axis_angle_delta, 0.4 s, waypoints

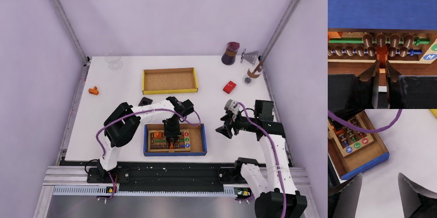R 191 -208 170, 41 78 -47, 88 -47 -1, 58. L 149 8 43, -14 2 -99, 3 -100 -2, 9. Camera -179 25 966, 49 2 -87, 1 -100 -2

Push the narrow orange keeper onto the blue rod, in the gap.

right position: 0.0 0.0 0.0; rotation: 0.62 0.54 -0.57 0.1; gripper: 5.8
left position: 0.1 -0.1 0.8; rotation: -0.47 0.67 0.57 0.2; gripper: 2.5
